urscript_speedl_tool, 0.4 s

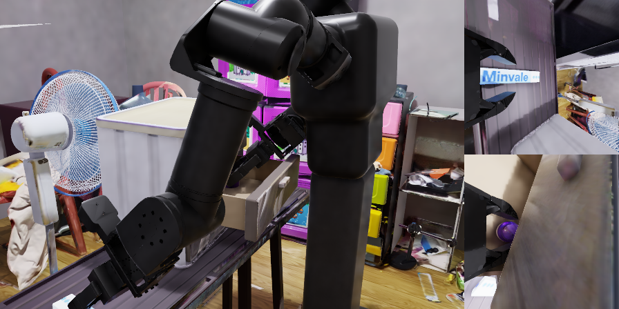R -14 396 1060, -74 67 7, 9 0 100, 62. L -254 468 602, -54 74 40, 60 1 80, 69. Camera 540, 0 29 96, 100 0 0

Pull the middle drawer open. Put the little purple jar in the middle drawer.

speedl(in_tool([-0.001, 0.000, 0.000, 0.00, 0.00, 0.00]), a=5) # right
rq_move(85) # right
speedl(in_tool([-0.017, -0.004, 0.021, 0.00, -0.01, 0.00]), a=5) # left
rq_move(68) # left
